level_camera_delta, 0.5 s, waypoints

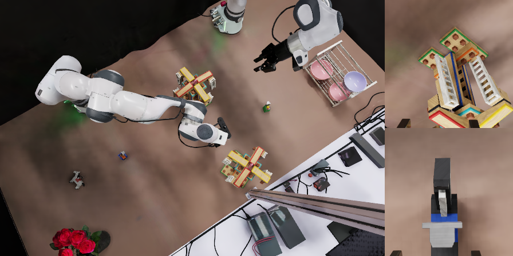R 125 1271 244, 22 97 13, 43 2 -90, 56. L 298 942 521, -62 79 -5, -11 -15 -98, 49. Camera 1329, 0 97 23, 100 0 0

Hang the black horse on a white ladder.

R511516499498501499501 L500500500500500500499
